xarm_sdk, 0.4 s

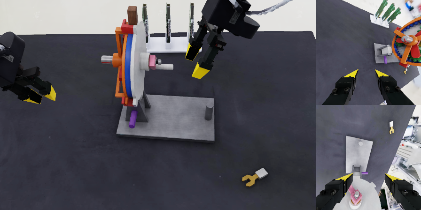R 654 -72 222, -21 42 -88, -98 -7 21, 76. L 622 272 171, 18 -43 -89, -19 -90 40, 38. Camera 128 17 686, 66 0 -75, -4 -100 -3
right.set_servo_cartesian([653.6, -72.0, 221.5, 166.9, 25.3, -91.8])
right.set_gripper_position(762)
left.set_servo_cartesian([621.9, 271.6, 171.3, 155.9, -14.0, -5.7])
left.set_gripper_position(386)

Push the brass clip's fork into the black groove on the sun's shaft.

right.set_servo_cartesian([618.5, -109.2, 194.0, 168.6, 27.8, -87.6])
right.set_gripper_position(639)
left.set_servo_cartesian([622.0, 271.7, 171.5, 155.8, -14.1, -5.7])
left.set_gripper_position(394)
